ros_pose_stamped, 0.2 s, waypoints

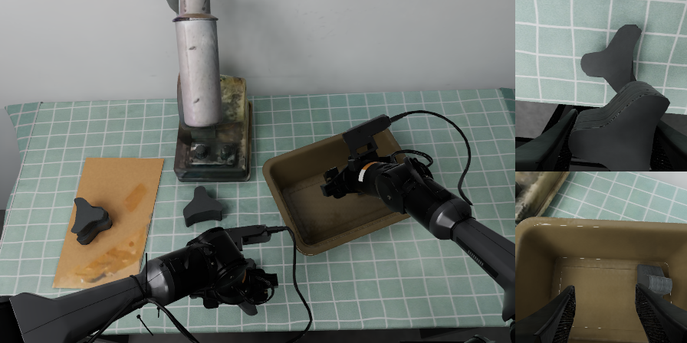R 346 -146 144, 50 23 -84, 42 -91 0, 55. L 126 62 104, -2 0 -100, 10 -99 0, 56. Camera -7 6 853, 45 2 -89, -2 -100 -3
right_pose: {position: {x: 0.3462, y: -0.1455, z: 0.1445}, orientation: {x: -0.936, y: -0.205, z: -0.278, w: 0.062}}
right_gripper: {position: 0.0555}
left_pose: {position: {x: 0.1259, y: 0.0618, z: 0.1043}, orientation: {x: 0.999, y: 0.052, z: -0.009, w: 0.002}}
left_gripper: {position: 0.0558}

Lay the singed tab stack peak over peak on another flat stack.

right_pose: {position: {x: 0.3550, y: -0.1754, z: 0.1317}, orientation: {x: -0.957, y: -0.178, z: -0.224, w: 0.041}}
right_gripper: {position: 0.0569}
left_pose: {position: {x: 0.1257, y: 0.0615, z: 0.1042}, orientation: {x: 0.999, y: 0.051, z: -0.009, w: 0.001}}
left_gripper: {position: 0.0496}
